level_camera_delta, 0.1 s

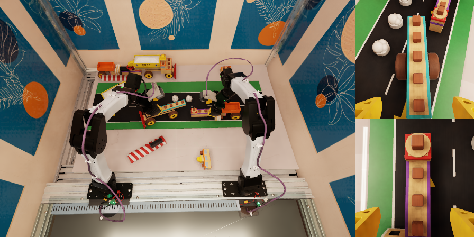R 164 870 567, -50 86 -4, -2 4 100, 66. L -98 823 558, 67 70 23, 33 -1 -94, 65. Camera 943, 0 87 50, 100 0 0

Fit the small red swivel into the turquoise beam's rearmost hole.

R502497503503500495499 L501506502500499501501
